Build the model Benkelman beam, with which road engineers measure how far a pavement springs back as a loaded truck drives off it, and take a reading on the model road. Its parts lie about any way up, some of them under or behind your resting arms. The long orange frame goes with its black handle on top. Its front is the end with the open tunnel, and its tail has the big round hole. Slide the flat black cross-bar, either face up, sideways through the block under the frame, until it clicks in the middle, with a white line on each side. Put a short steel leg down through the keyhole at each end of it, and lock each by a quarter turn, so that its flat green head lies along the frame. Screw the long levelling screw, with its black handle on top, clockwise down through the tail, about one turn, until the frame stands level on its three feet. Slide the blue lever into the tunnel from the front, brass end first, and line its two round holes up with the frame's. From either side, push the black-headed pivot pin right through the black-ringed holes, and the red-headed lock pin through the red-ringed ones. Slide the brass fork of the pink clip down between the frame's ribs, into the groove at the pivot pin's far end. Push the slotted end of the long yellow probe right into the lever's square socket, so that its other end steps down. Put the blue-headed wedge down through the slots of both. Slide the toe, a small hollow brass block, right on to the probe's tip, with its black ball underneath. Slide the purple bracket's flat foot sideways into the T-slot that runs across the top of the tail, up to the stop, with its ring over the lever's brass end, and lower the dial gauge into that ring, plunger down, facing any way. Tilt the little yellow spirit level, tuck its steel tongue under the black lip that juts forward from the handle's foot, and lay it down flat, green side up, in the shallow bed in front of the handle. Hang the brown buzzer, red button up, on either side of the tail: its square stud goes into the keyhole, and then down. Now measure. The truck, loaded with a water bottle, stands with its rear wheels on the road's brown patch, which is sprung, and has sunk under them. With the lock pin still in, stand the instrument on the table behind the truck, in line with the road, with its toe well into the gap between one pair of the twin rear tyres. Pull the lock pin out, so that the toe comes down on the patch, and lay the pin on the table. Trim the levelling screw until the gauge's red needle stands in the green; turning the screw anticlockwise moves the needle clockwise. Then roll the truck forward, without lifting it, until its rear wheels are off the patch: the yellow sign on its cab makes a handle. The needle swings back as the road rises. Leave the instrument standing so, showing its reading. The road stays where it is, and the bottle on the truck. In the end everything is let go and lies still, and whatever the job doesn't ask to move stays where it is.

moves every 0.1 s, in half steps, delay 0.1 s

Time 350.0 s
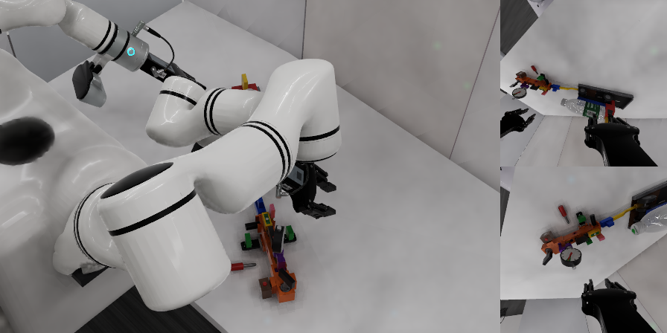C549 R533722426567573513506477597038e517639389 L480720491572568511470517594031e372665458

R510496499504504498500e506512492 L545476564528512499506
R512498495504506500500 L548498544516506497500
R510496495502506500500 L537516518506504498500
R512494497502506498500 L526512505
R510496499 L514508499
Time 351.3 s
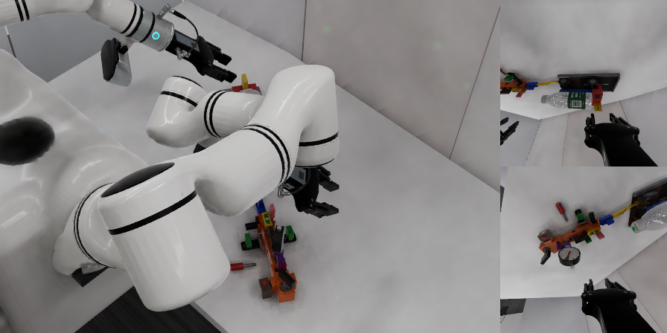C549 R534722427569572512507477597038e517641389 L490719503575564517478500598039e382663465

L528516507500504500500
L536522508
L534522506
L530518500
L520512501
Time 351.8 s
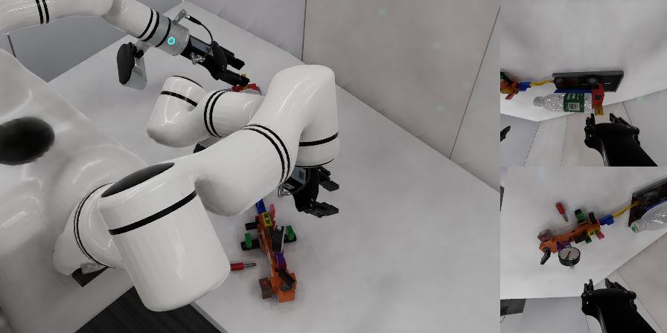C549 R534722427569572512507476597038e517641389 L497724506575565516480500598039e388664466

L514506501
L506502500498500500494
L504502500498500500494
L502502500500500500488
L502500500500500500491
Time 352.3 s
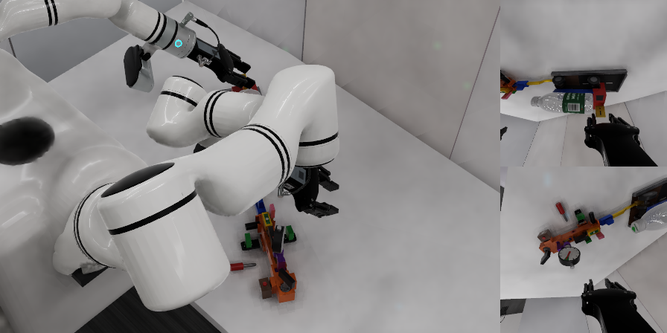C549 R534722427569572512507476597038e517641389 L499725506575565515480501598032e391665466

L500500500500500500488
L500500502500500500488
L500500502500500500488
L500500502500500500494
L500500500500500500494
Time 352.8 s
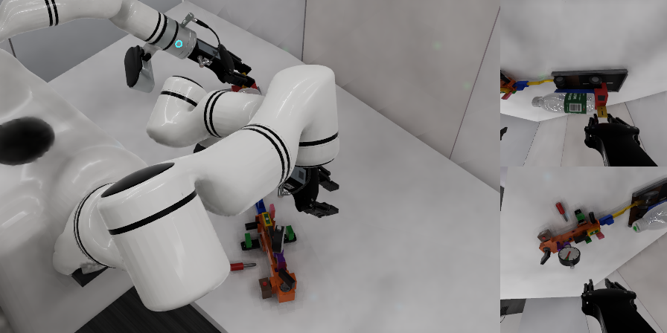C549 R534722427569572512507476597038e517641389 L500725506575565515480501598024e392665466

L500500500500500500494
L500500500500500500504
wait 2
L500500502
L498500502
L498500506
L497500510
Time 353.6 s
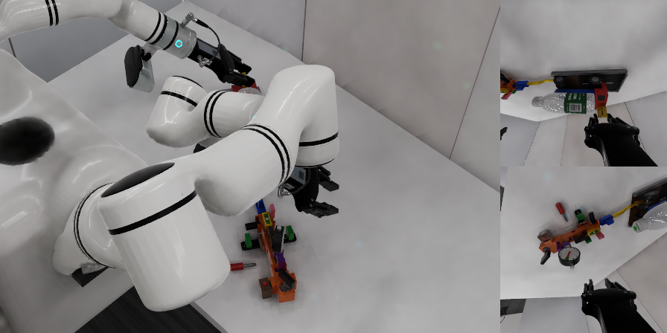C549 R534722427569572512507476597038e517641389 L500725506575564515480501598024e392665466

L495500516
L495500518
L493500520
L493500520498500500500
L491500524
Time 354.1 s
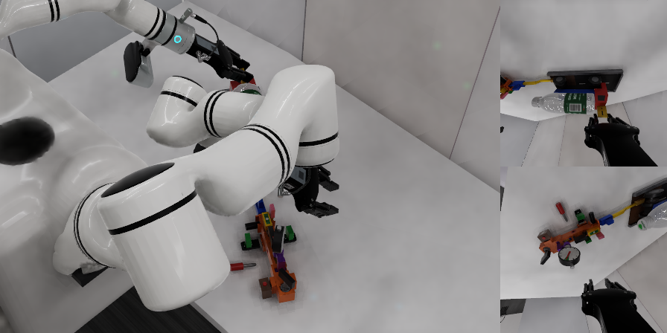C549 R534722427569572512507476597038e517641389 L499725509575564515480501598024e393664467

L491500524
L491500524
L493502524498500500500
L491502524
L491500522
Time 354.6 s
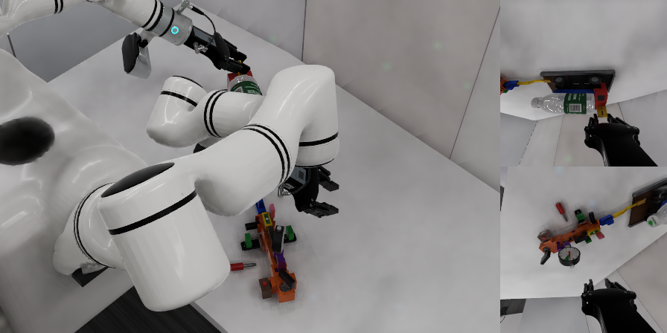C549 R534722427569572512507476597038e517641389 L497725515575564514480502598024e395662469

L491500520498500500500
L491500522
L493500520
L495500518
L495500516498500500500
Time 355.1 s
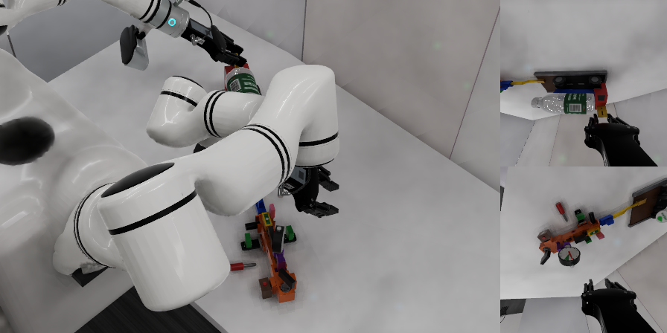C549 R534722427569572512507476597038e517641389 L495725521575564514480503598024e398660470

L495500512
L496500508
L498500506
hold
hold
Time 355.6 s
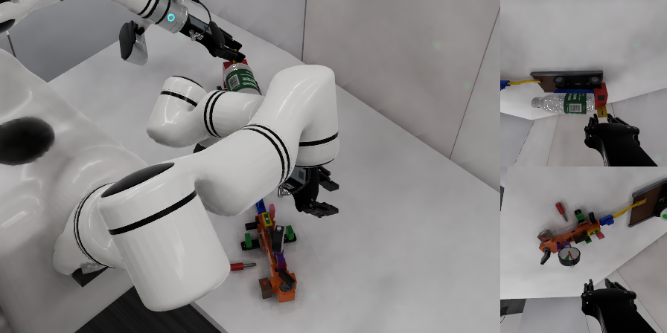C549 R534722427568572512507476597038e517641389 L495725524575564513480503598024e400659471

hold
hold
L498500498498500500514
hold
hold
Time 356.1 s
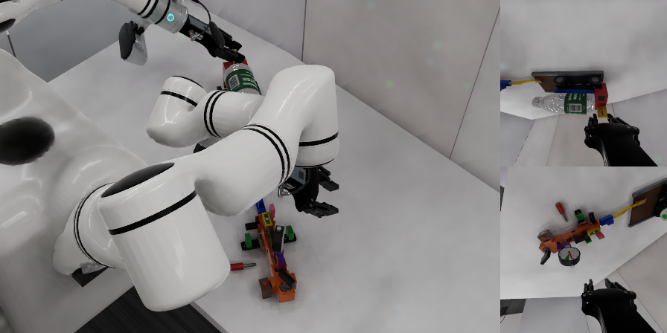C549 R534722427568572512507476597038e517641389 L494726523575565513480504598031e400659472

L500500500500500500494
L494496498500500500493
L490492499500500500495
L476482497
L468474496
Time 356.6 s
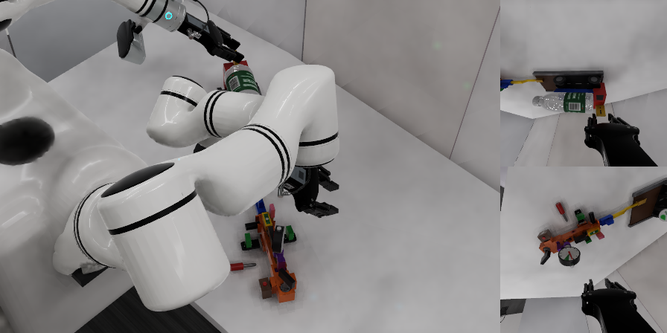C549 R534722427568572512507476597038e517641389 L493724523576564512480505598030e398659472

L468480500
L474486499
L486494499
L494498500
hold
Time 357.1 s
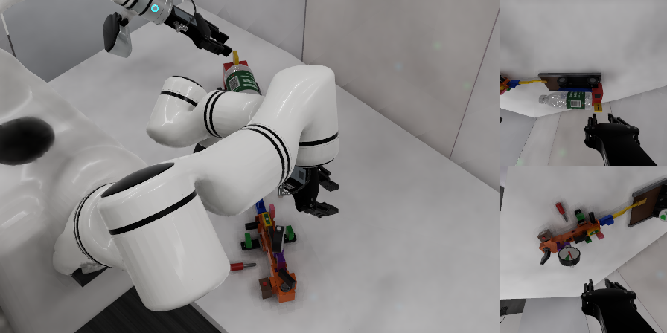C549 R534722427568572512507476597038e517641389 L488720522575564513480504598030e391658471

hold
hold
hold
hold
hold
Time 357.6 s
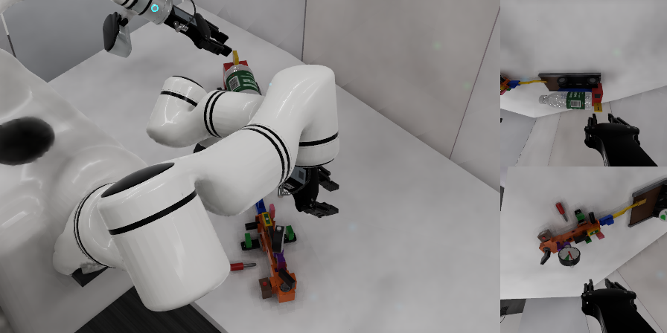C549 R534722427568572512507476597038e517641389 L488720522575564513480504598030e391658471

hold
hold
hold
hold
hold
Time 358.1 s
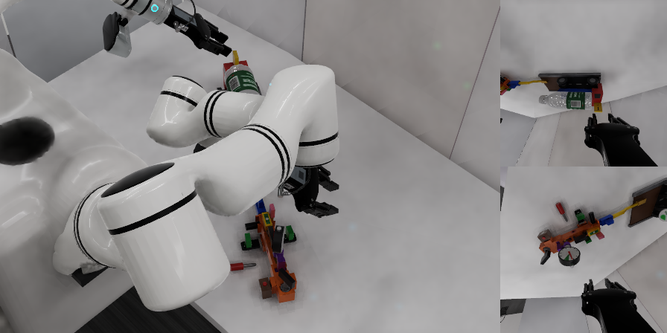C549 R534722427568572512507476597038e517641389 L488720522575565513480504598030e391658471

hold
hold
hold
hold
hold
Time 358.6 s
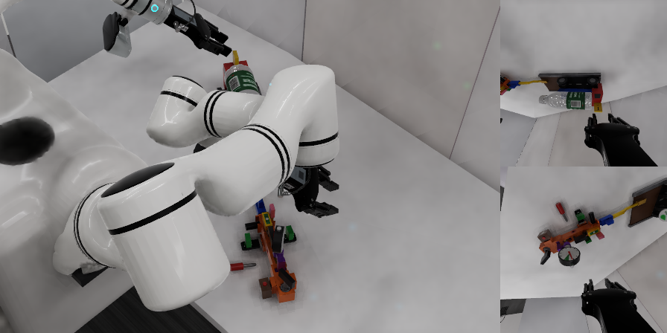C549 R534722427568572512507476597038e517641389 L488720522575565513480504598030e391658471

done
